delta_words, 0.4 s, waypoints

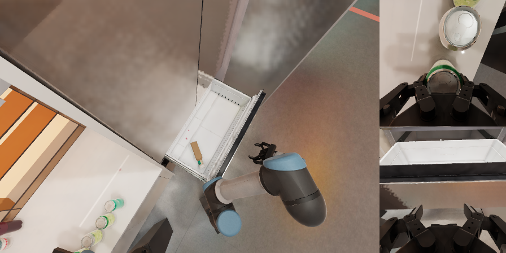R 406 1209 213, -64 66 38, 51 0 86, 85. L -569 1081 -353, 1 100 -1, 96 -1 -27, 62. Camera 1432, 0 95 30, 100 0 0

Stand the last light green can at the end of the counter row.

R left 17 down 14 away 10 tipaway 0 close 1 L right 0 open 22
